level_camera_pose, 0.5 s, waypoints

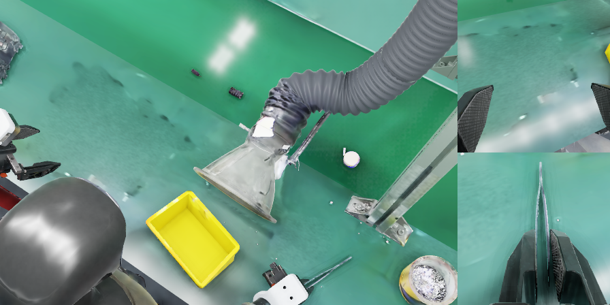R 145 956 183, 77 43 48, 53 0 -85, 10. L -327 800 396, 68 58 45, 59 -7 -81, 82. Camera 964, 0 90 43, 100 0 0
R536739296577543548553500415010 L418700349568558545559493419082

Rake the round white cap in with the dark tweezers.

R539736299563545563576478439000
